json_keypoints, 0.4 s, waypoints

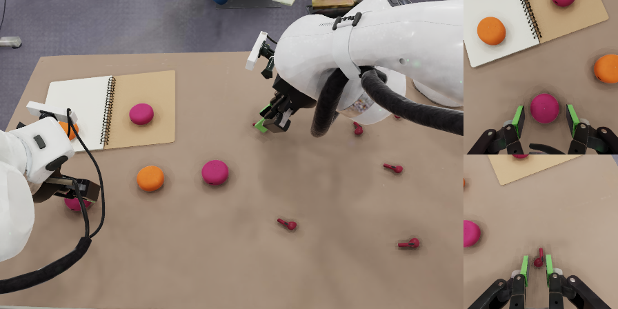R 588 45 32, 15 56 -81, 97 -25 0, 28. L 417 374 33, 40 -6 -92, -15 -99 0, 63. Camera -12 18 694, 61 10 -78, 7 -99 -8
{"right": {"points": [570.6, -22.9, 129.3, 564.9, 50.6, 31.7, 611.2, 38.6, 31.7]}, "left": {"points": [369.0, 380.6, 142.7, 410.2, 332.4, 32.6, 423.1, 414.7, 33.0]}}

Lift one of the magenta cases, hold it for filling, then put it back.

{"right": {"points": [574.5, -26.1, 110.4, 568.6, 49.5, 14.6, 612.9, 38.9, 14.3]}, "left": {"points": [370.4, 382.0, 122.9, 412.1, 335.5, 13.1, 424.5, 413.3, 13.1]}}
